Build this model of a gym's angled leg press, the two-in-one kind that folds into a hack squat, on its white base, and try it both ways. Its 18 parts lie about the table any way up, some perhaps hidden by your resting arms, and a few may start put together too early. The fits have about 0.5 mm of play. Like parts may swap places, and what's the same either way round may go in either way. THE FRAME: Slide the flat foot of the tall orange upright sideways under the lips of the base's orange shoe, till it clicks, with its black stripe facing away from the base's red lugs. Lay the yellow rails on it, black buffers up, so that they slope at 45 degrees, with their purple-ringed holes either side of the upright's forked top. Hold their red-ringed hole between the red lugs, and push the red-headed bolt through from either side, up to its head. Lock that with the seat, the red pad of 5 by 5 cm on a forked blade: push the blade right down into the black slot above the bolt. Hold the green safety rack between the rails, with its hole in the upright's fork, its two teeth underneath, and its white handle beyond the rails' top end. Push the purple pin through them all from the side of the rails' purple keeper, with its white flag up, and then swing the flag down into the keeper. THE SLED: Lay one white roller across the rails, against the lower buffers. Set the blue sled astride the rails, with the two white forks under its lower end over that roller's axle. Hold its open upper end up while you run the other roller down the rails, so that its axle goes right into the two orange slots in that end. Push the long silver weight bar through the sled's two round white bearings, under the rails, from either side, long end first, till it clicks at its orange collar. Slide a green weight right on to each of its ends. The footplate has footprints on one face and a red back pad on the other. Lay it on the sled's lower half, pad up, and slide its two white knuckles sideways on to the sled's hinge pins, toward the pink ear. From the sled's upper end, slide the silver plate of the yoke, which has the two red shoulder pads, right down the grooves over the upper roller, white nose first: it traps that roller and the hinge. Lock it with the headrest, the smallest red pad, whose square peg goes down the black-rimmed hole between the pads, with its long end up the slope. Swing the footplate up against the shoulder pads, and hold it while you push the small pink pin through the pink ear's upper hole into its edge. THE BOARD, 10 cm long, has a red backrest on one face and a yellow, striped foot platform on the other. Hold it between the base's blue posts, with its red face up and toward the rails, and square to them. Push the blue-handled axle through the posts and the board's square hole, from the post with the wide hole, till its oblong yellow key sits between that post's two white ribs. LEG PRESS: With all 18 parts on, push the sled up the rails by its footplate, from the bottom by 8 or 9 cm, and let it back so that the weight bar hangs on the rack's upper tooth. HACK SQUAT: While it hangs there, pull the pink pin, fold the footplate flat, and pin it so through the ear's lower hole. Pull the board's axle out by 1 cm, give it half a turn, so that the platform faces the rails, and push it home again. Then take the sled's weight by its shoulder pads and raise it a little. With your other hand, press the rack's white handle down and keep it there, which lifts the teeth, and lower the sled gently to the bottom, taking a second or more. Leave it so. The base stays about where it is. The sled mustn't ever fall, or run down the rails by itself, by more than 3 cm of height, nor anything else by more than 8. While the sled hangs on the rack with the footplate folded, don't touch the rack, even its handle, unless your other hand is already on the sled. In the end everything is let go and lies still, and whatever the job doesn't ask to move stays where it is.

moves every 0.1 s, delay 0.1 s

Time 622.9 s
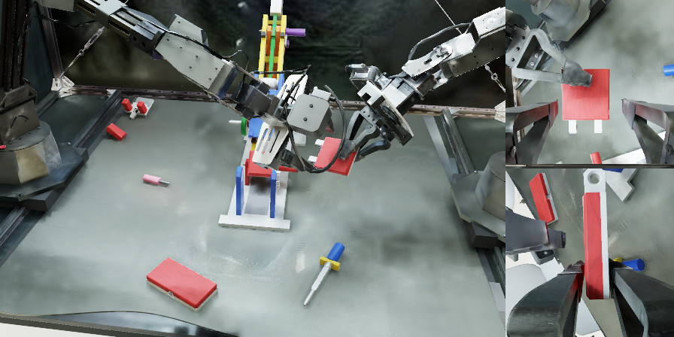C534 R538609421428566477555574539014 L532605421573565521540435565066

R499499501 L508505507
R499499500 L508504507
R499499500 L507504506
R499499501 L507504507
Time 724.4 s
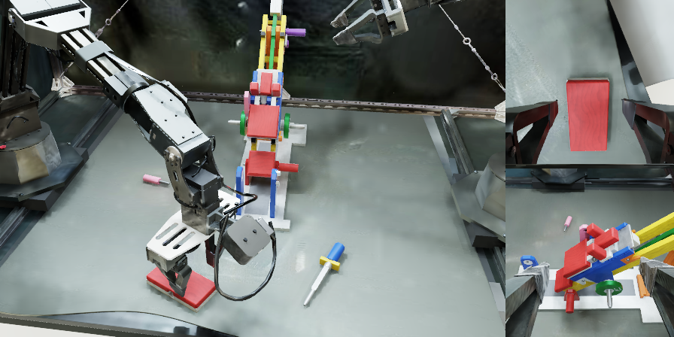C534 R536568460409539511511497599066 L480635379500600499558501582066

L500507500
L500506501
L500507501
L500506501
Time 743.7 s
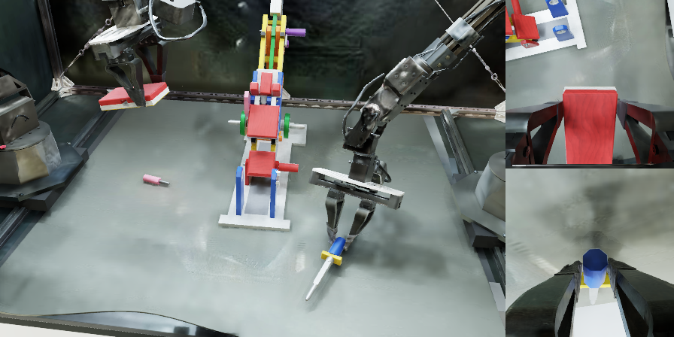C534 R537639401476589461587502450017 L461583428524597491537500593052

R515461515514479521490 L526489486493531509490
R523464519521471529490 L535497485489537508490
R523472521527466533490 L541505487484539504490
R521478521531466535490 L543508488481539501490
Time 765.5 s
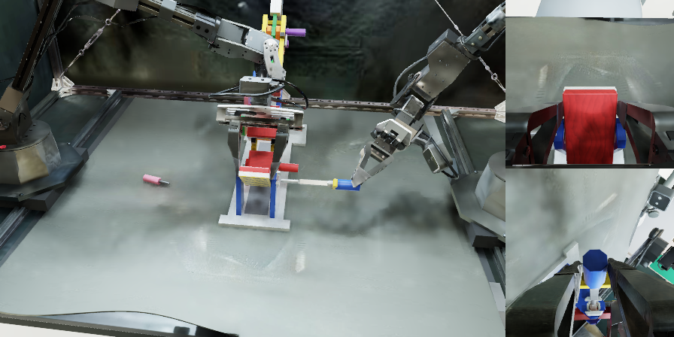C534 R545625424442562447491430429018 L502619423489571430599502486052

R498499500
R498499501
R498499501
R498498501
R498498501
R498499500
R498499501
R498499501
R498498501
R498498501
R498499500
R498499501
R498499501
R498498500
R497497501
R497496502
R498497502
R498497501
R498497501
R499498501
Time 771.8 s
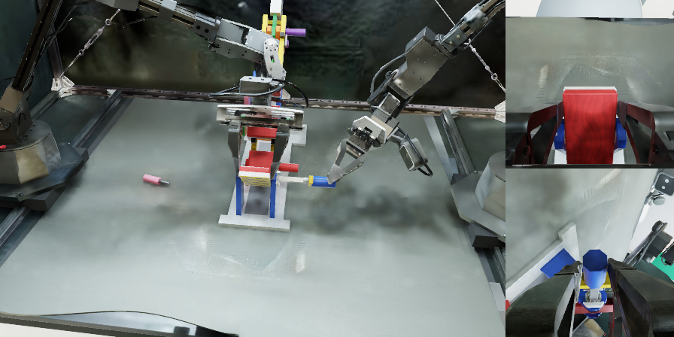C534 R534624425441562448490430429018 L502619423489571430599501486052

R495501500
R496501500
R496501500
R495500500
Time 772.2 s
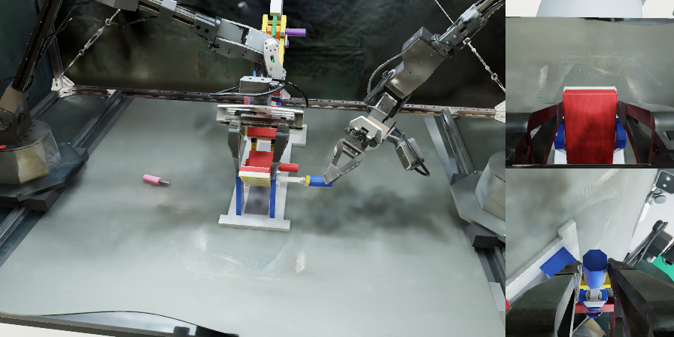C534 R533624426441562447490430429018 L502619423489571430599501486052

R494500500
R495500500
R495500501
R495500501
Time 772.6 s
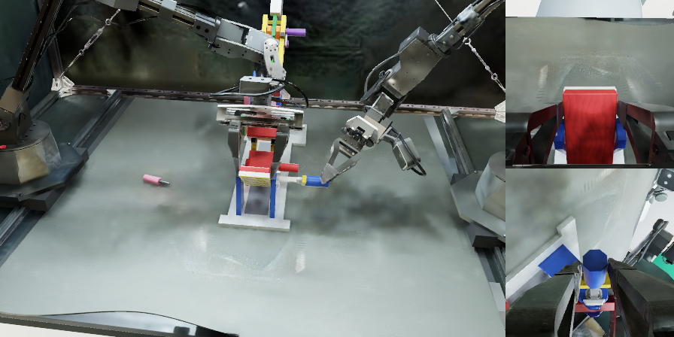C534 R531624426441562448490430429018 L502619423489571430599501486052

R494500500
R495500500
R495500500
R495500500
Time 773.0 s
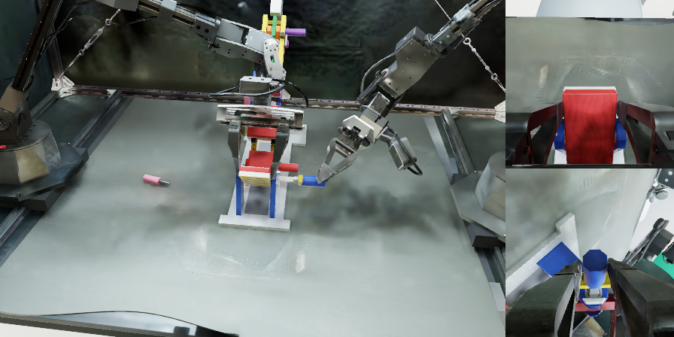C534 R530624426441562447490430429018 L502619423489571430599501486052

R494500501
R495500500
R495500500
R495500500
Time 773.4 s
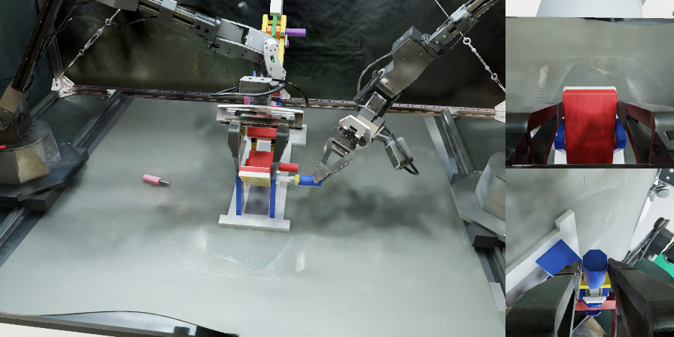C534 R528624426441562447490430429018 L502619423489571430599501486052

R494500500
R495500500
R495500500
R495500501
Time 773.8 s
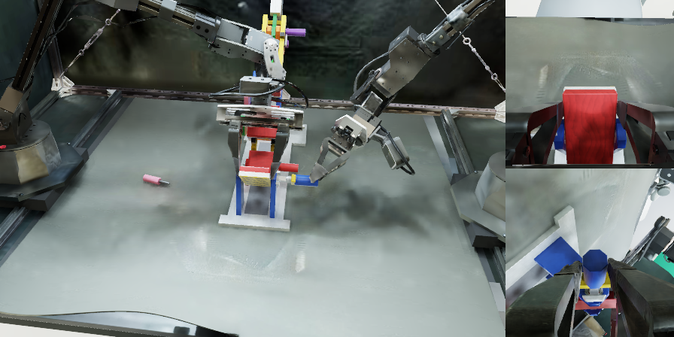C534 R527624426441562447490430429018 L502619423489571430599501486052

R494501501
R496500500
R495500500
R495501500
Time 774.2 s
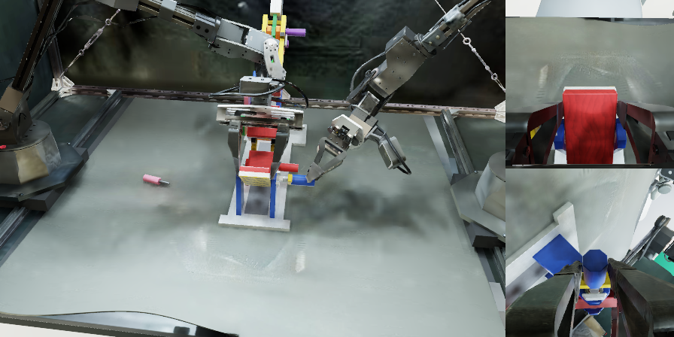C534 R525624427441562447490430429018 L502619423489571430599501486052

R494500501
R495500500
R495500501
R495500500
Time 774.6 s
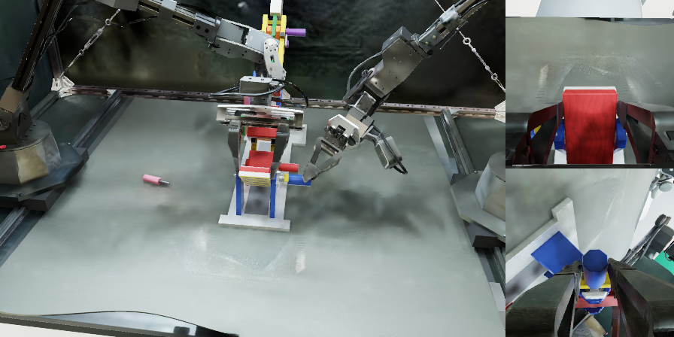C534 R523624427441562447490430429018 L502619423489571430599501486052

R494500500
R496500500
R496500500
R495500500
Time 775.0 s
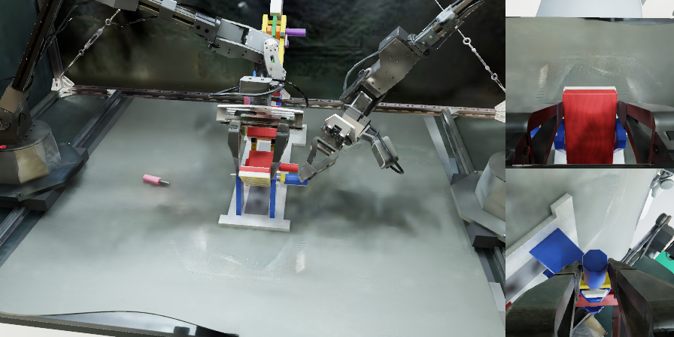C534 R522624427441562447490430429018 L502619423489571430599501486052

R494500500
R494500501
R494500500
R494500501
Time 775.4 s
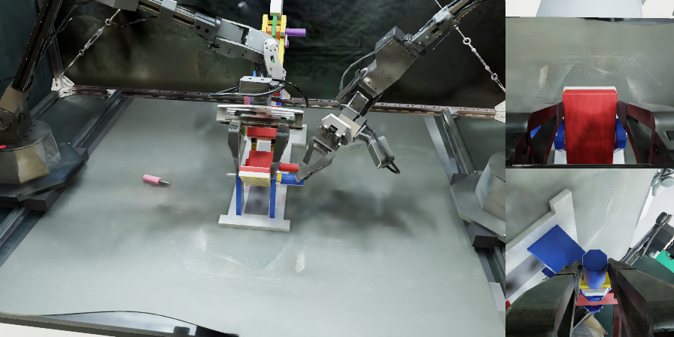C534 R520624427441562447490430429018 L502619423489571430599501486052

R500500500
R500500500
R500500501
R502500501
hold
R499500502
R497500501
R496500502
R494499502
R500500500
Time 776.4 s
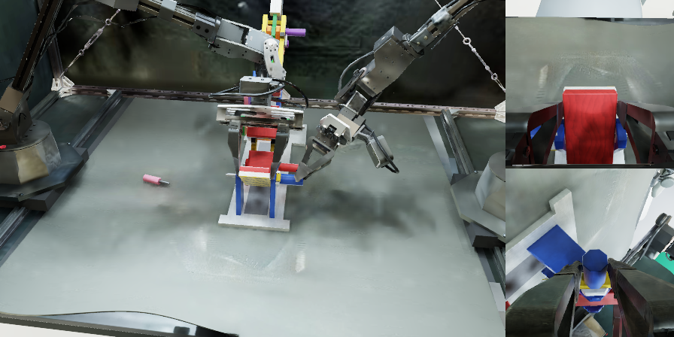C534 R520624427442562447490430429018 L502619423489571430599502486052

R500500500500500500500
R501500500
hold
R501500501500500500527
R501500501500500500527
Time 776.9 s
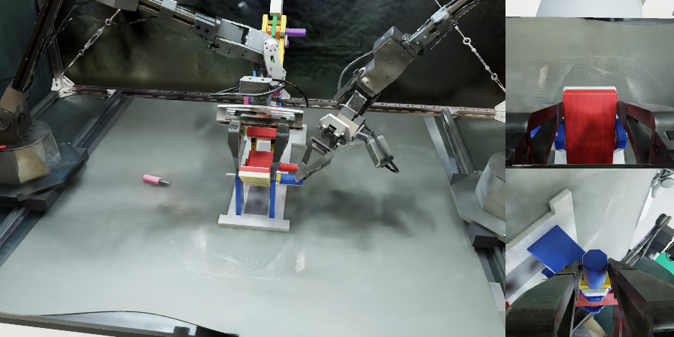C534 R520624427442562447491430429022 L502619423489571430599502486052

R501500500500500500518
R500500501
hold
hold
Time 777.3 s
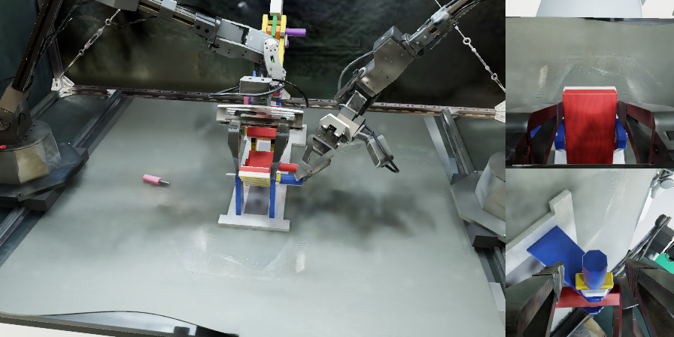C534 R520624427442562446491430429044 L502619423489571430599502486052

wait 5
R503498503
R505495505
R506494506
R507493506
R507493506
R507494505
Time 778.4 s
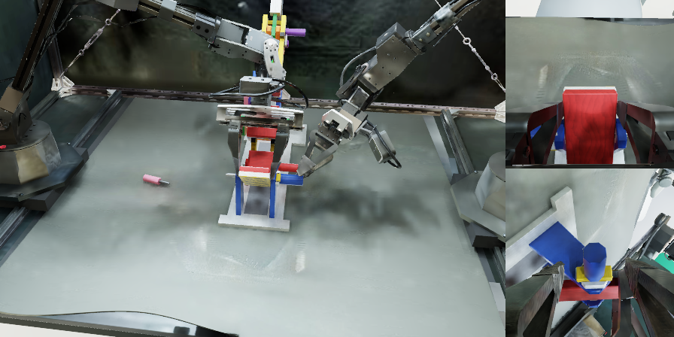C534 R521623429442562446491430429044 L502619423489571430599502486052

R507495504
R507495504
R506497503
R506497503
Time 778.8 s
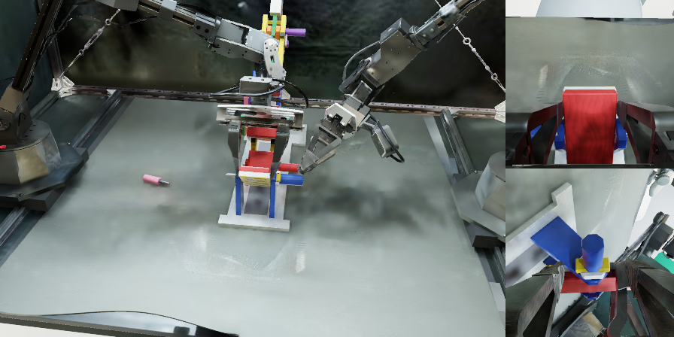C534 R523621430442562447491430429044 L502619423489571430599502486052

R506498502
R506496503
R507497503
R507497503
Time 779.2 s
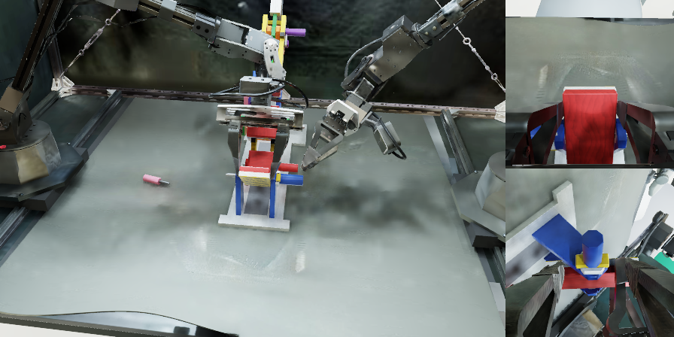C534 R524620431442562447491430429044 L502619423489571430599502486052

R507497503
R507497503
R507498503
R506497503
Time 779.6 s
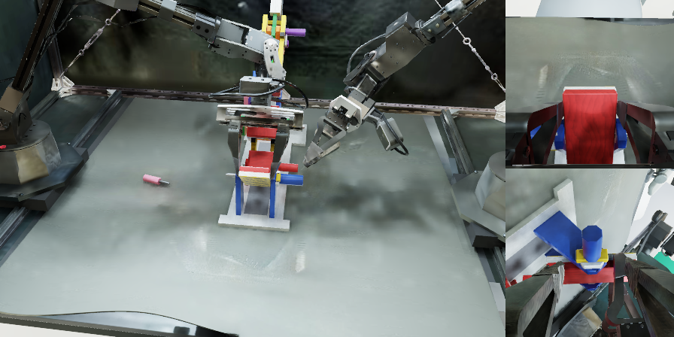C534 R525618433442562447491430429044 L502619423489571430599502486052

R506498502
R505499501 L500500500500500500516
R504500500 L500500500500500500516
R503500500 L500500500500500500513
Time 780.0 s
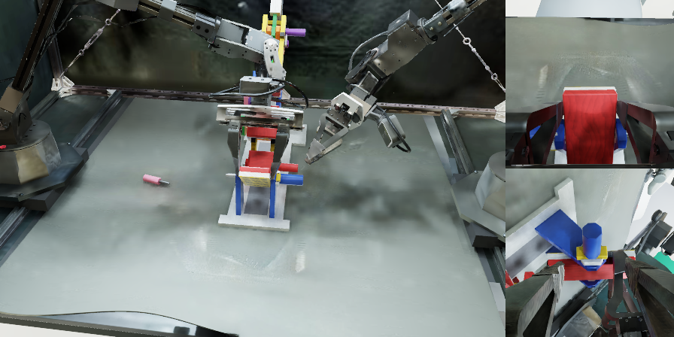C534 R526617433442562447491430429044 L502619423489571430599502486058

R503501500
R503501500
R503501500
R503501500
R503501500
R503501500
R502500500
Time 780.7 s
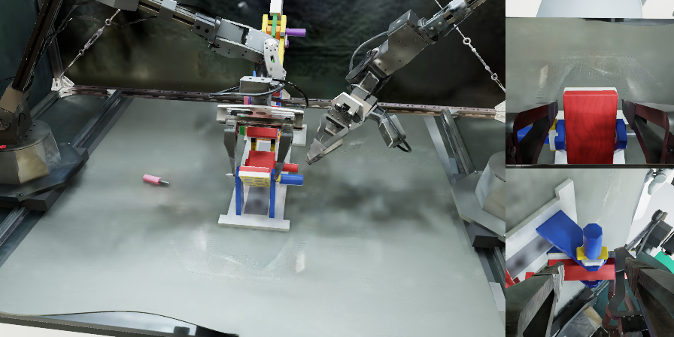C534 R526618433442562447491430429044 L502619423489571430599501486066

hold
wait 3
L500496504
L501492508
L502487513
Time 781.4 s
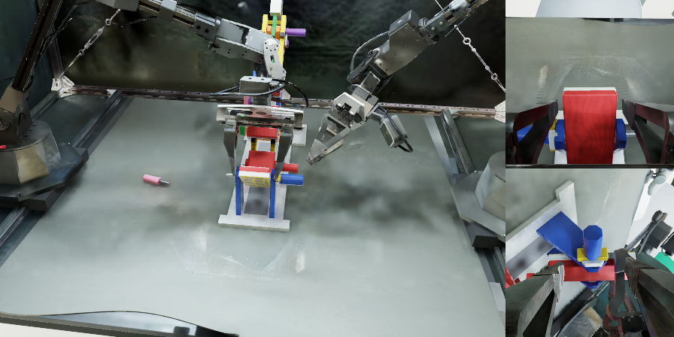C534 R527618433442562446491430429044 L502619423488571430599502485066

L503484516
L503481519
L503478520
L503482515
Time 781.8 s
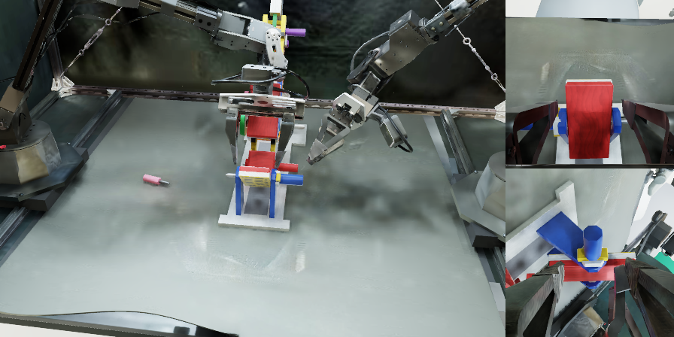C534 R527618433442562446491430429044 L502615428488571430599503485066

L502488509
L501492504
L501492502
L501492502
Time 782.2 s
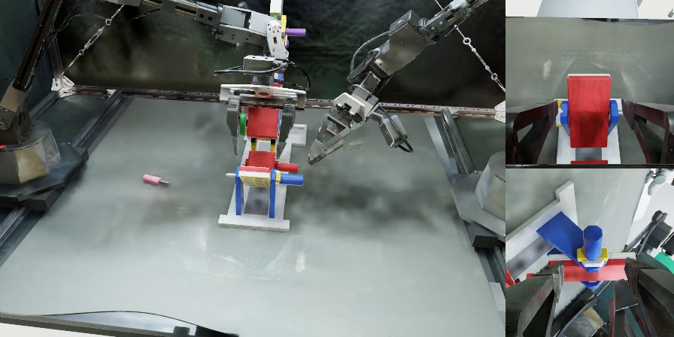C534 R527618433442562446491430429044 L503613430488570430599503485066

L501493502
L501493502
L501493502
L501494502
L500497502
L500498501
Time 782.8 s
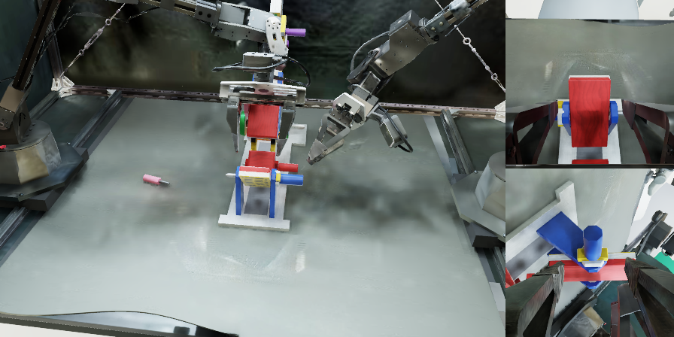C534 R527618433442562446491430429044 L503612430488571430599502485066

hold
hold
R510494510508497500460
R520489519516493500460
R525498531528488501470
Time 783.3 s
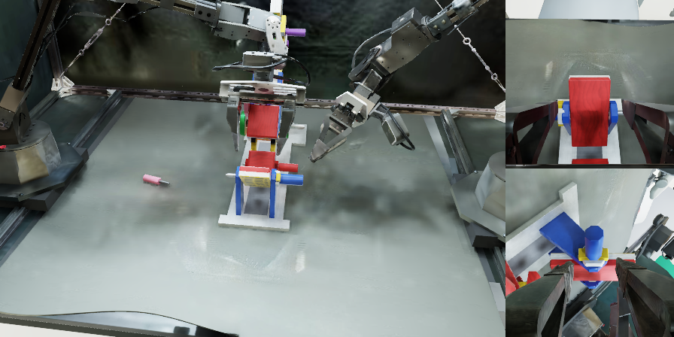C534 R529617435444565448492434425020 L503611430489571430599502485066

R526510537537484501491
R523517541542481502500 L500501498506493507500
R522520541542479502500 L499503497512487514500
R520519540541477501500 L498504494519481519500
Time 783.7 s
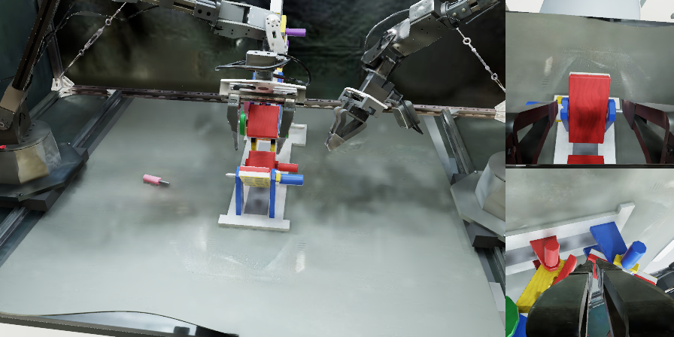C534 R538620447450582470511472405000 L503611431489573433599509493066

R518518539540477500500 L496504491523478521500
R516514538539475500500 L495501491525475519500
R514512536539474499500 L495501494527474517500
R513508536541471498500 L495498498528472514500
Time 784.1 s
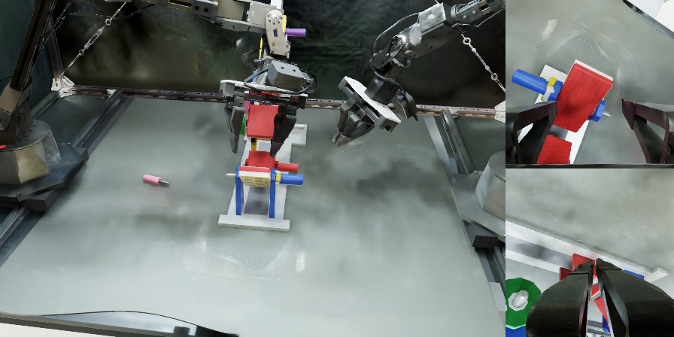C534 R544626460454589498539519410000 L501612430486587452590532530066

R511505536543468497500 L495496501528471512500
R509501535545465495500 L494493503528471508500
R507498534547463494500 L494491505529471505500
R504493529549461493500 L493489507530470502500
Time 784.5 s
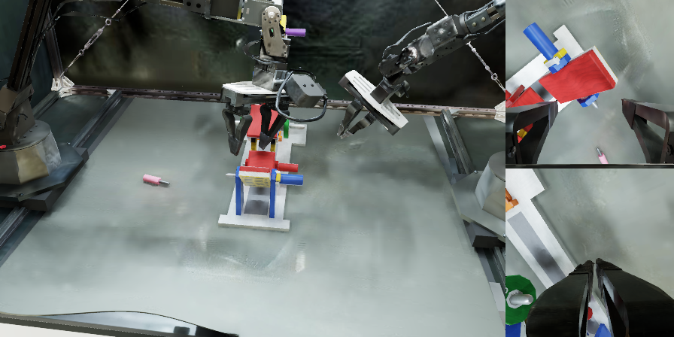C534 R548627472452584525570554454000 L499611432486597479563525573066

R502489524549461492500 L493488509530470499500
R497486516549461491500 L494490511529470496500
R494484510549460491500 L495492513529470495500
R491483502549460491500 L497497515529469493500
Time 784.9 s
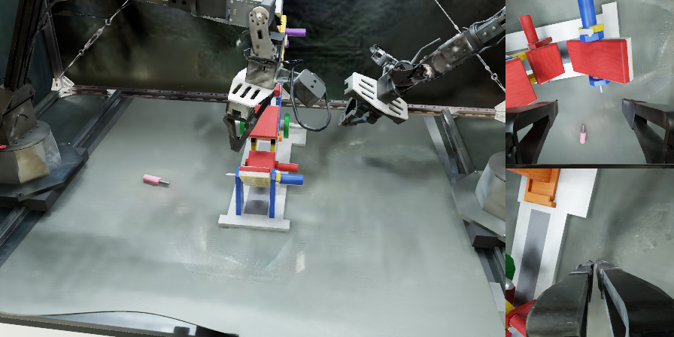C534 R548623480442568546581552526000 L497607435489599510527494596066

R489482496549460491500 L498500515529469491500
R487482488548462493500 L500503514529470488500
R486482482547464495500 L500508514530471487500
R487486475543468497500 L502512514530473485500
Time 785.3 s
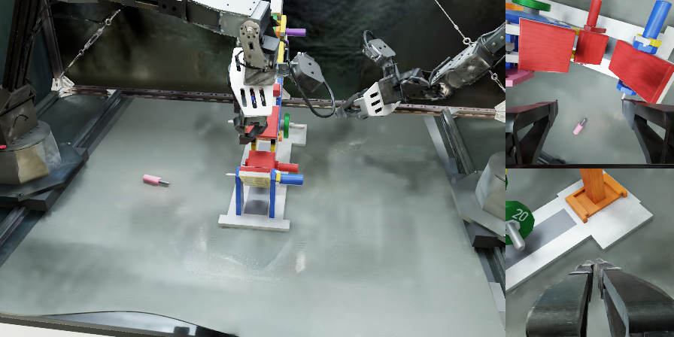C534 R544617479425546547557509582000 L496604441493592538481462590066

R489488471539471499500 L502513513530474484500
R491488466537473502500 L504512512529476481500
R492490461537473504500 L505511511529477478500
R493489456536475508500 L506511510529480475500
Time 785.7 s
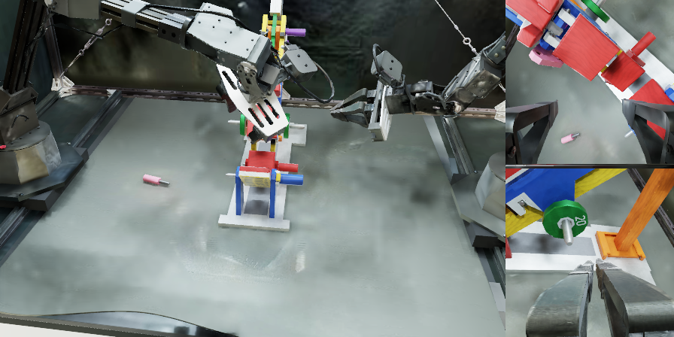C534 R540611469410525534524463590000 L497605445496577563440447560066

R493487452535476512500 L507510508529482473500
R484488461525482511500 L509509506528485471500
R475490472516488509500 L510509504527488470500
R480494484508493506500 L511508501526492469500
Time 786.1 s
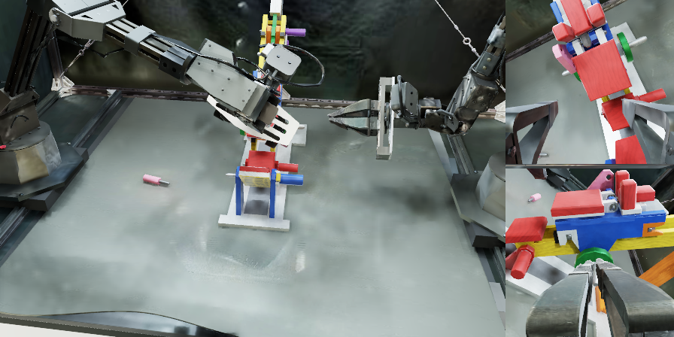C534 R536607456402505517509432573000 L500606448502555583410464525066

R489497493503497503500 L511508498525495468500
R496498499 L509507498519498476500
R497498500 L507508500514501484500
R497499498 L505509507509502493500
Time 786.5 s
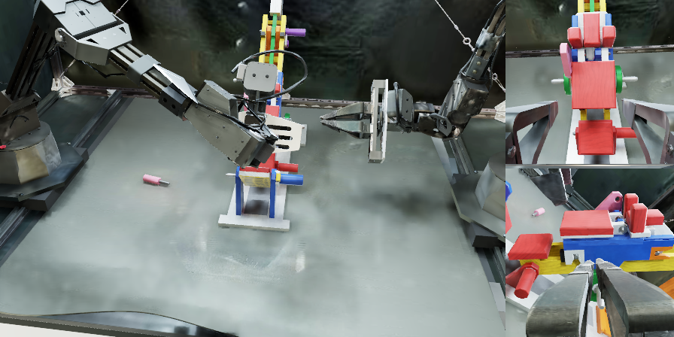C534 R533606453401502513508429570000 L504607448510533594401498512066

R497498498 L503511513506502499500
R497498498 L502510510505502502500
R497498498 L501508507504501502500
R497498498 L500506503504502502500
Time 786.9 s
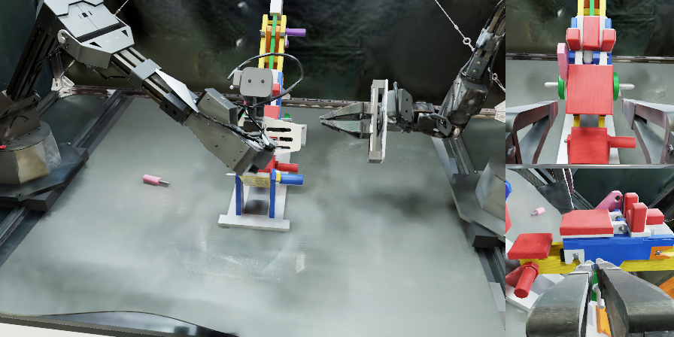C534 R533606453401502514508429570000 L505608450512528595401503512066

R497498498 L500507502503502502500
R497498498 L500506501503502502500
R497498498 L501505501503501502500
R497498498 L500505501503501502500
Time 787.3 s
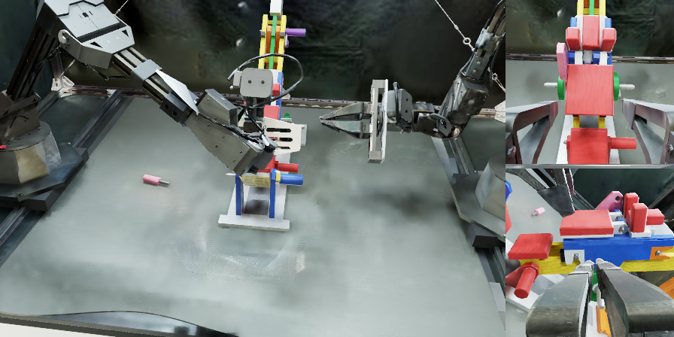C534 R533606453401502513508429570000 L505608451513528595401502512066

R497498498 L500505501503501502500
R498499498 L501505501503501502500
L501505501503501502500
L501505501503501502500
L501505501503501502500
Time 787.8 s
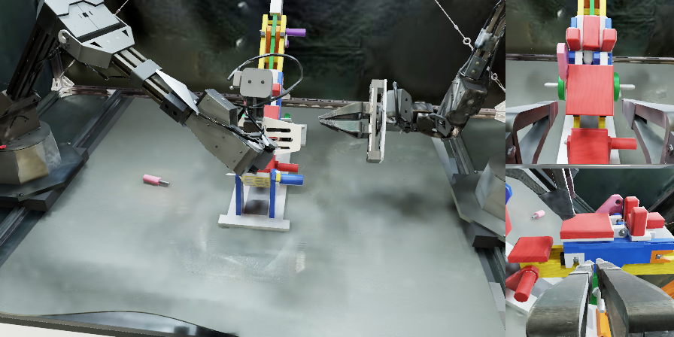C534 R532606453401501513508429570000 L505608451512528595401502512066

L501505501503501502500
L501504501502501502500
L500503501
L500503501
L500503501
L500503501
L500503501
L500504501
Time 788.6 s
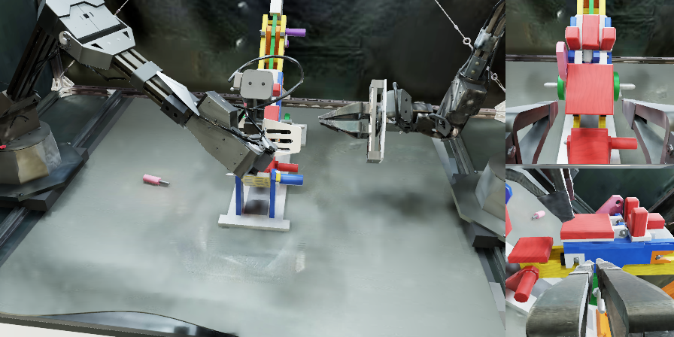C534 R532606453401501513508429570000 L505609451513527595401502513066

L500504501
hold
hold
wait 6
L500501502
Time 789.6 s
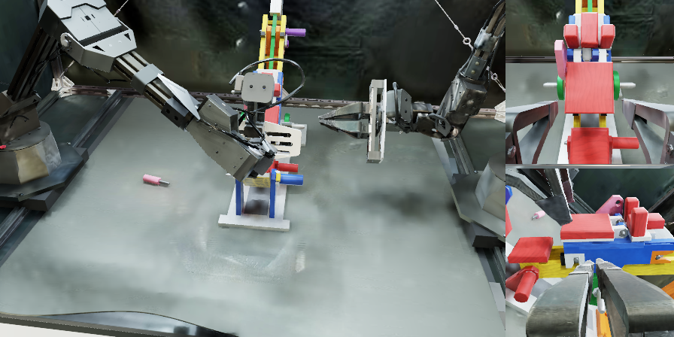C534 R532606453401501513508429570000 L505610451513526596401500513066

L500501505
L501501507
L501501508
L501501509
L502500508
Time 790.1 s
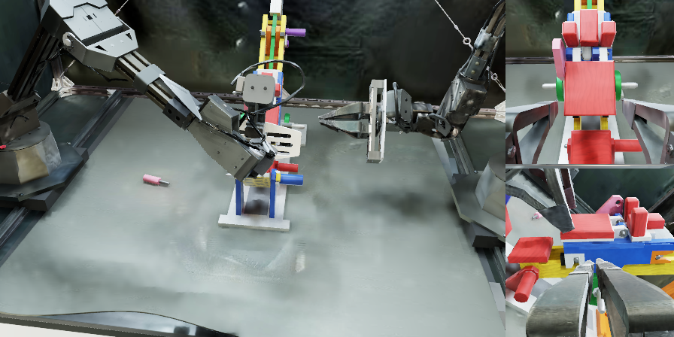C534 R532606453401501513508429570000 L505611453513526596401499514066

L502499507
L501498508
L501499507
L502498507
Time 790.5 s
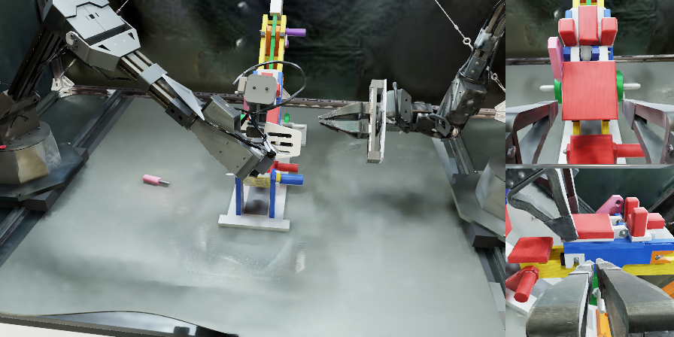C534 R532606453401501513508429570000 L506612456513526596401498514066

L502497507
L501496505
L500496502
L500495500499500497500
